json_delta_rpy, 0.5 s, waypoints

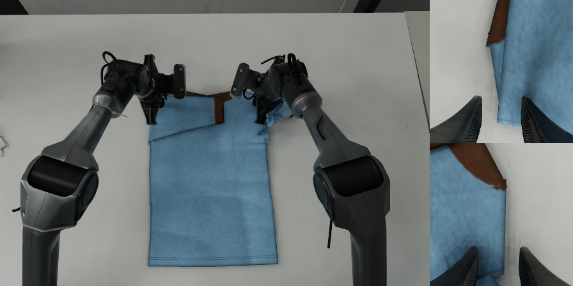R 516 -137 30, 29 11 -95, 92 -31 24, 33. L 518 124 32, 30 -12 -95, -96 -3 -29, 33. Camera 86 -18 891, 33 0 -94, 0 -100 0

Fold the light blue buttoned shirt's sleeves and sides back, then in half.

{"right": {"position": {"x": 1.4, "y": -0.3, "z": 5.7}, "rotation": {"roll": 0.3, "pitch": -0.6, "yaw": -0.1}, "grip": 0.34}, "left": {"position": {"x": 1.3, "y": -0.1, "z": 3.5}, "rotation": {"roll": -0.4, "pitch": -0.6, "yaw": -0.2}, "grip": 0.34}}
